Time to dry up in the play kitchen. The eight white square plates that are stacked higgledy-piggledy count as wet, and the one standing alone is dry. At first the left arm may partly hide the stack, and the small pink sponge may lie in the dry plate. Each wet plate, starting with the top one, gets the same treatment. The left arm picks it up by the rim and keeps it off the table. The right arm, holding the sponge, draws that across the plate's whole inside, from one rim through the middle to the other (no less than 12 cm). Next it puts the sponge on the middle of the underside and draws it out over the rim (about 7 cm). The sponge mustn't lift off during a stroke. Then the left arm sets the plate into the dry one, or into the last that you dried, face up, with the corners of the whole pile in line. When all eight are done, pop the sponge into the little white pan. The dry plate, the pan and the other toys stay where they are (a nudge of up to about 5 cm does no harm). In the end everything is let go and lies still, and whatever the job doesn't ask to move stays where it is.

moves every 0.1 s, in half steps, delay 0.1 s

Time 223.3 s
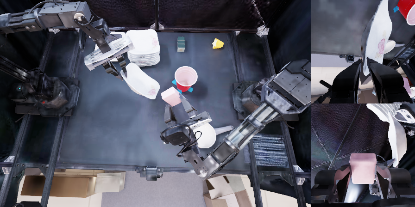C570 R510628304466500594418550471035 L472634324529592473587486547008

R410562532509504521490 L518498518419406523493
R405572542510502522490 L516500523418406524493
R408576546510502522490 L519496528416406524493
R425566543508502517490 L514494531426418520493
R440556537506500514490 L512496530437430517493
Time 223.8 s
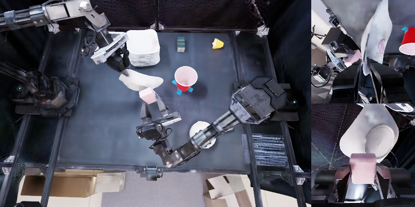C570 R491641311469489595411538476035 L475634327543574448534540585008

R464536523504500509490 L508496523457454511493
R480520511 L506494516474472505493
R493508502 L504494509485486502493
L501494511491490502493
L501494511491492502493
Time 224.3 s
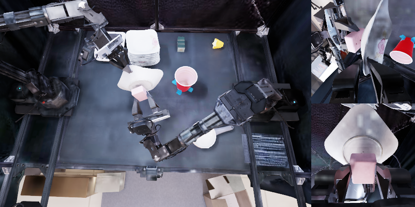C570 R484647315471485594409534477035 L476635329552565445511559580008

L499496510493492502493
L501496511493492502493
L500498506495494503493
hold
hold
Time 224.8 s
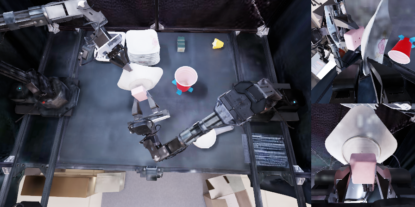C570 R484648315471485594409533477035 L477634330553565445508561579008

hold
hold
R501502502504498501490
R503504503
R503508511507496504490
R504512524510494507490
